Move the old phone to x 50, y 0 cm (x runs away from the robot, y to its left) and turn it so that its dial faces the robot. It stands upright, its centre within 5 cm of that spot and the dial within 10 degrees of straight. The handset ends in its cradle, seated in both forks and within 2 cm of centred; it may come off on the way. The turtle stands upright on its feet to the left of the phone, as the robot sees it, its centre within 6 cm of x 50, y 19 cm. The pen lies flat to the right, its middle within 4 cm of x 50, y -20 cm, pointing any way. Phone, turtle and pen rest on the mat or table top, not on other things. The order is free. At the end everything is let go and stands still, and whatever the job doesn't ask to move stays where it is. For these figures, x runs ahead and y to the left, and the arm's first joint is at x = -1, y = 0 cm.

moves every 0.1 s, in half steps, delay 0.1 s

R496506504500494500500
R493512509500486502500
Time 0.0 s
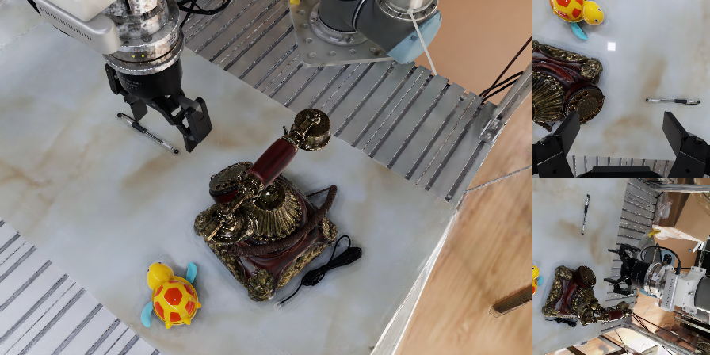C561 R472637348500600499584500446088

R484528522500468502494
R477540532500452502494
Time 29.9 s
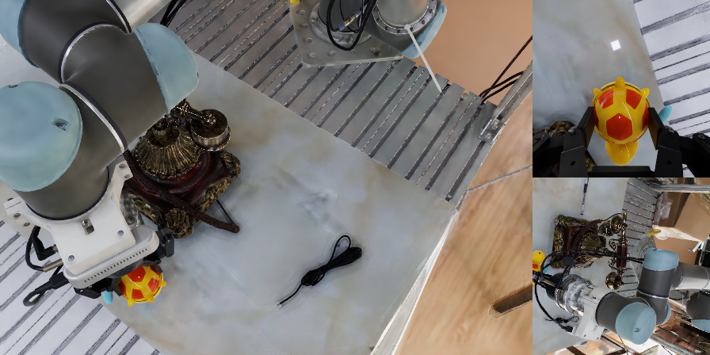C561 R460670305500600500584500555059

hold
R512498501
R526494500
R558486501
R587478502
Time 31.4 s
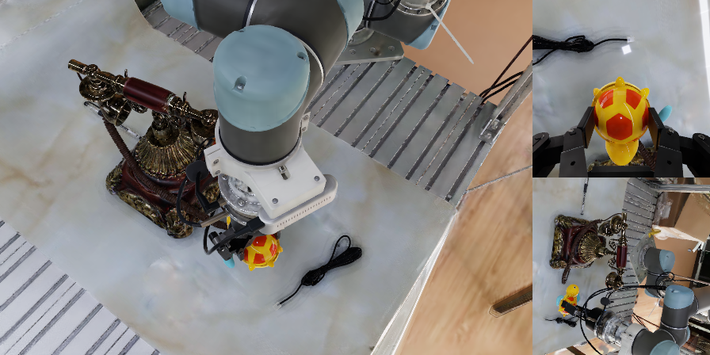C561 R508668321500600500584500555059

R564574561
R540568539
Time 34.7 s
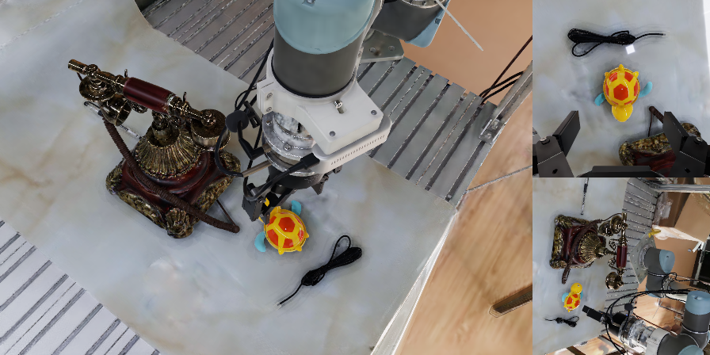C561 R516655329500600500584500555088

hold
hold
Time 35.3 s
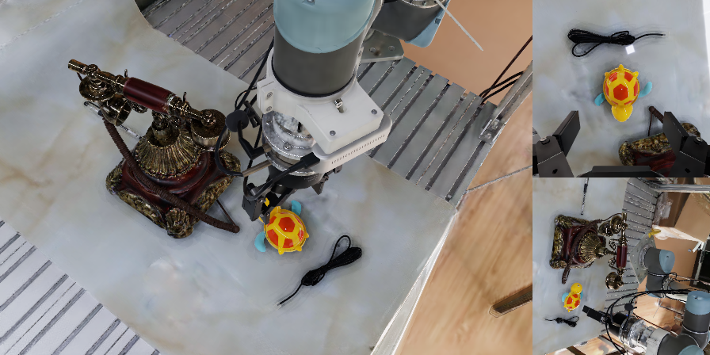C561 R516655329500600500584500555088

hold
hold
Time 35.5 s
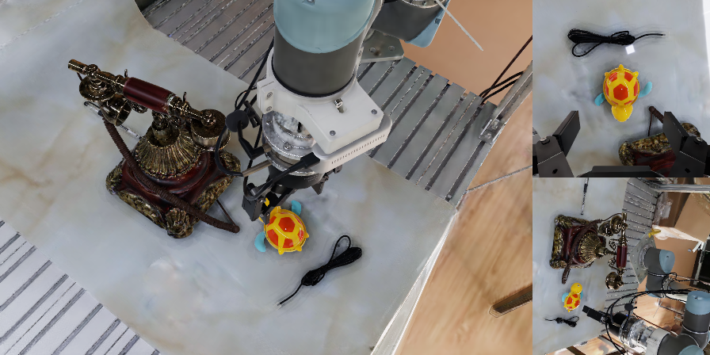C561 R516655329500600500584500555088

done
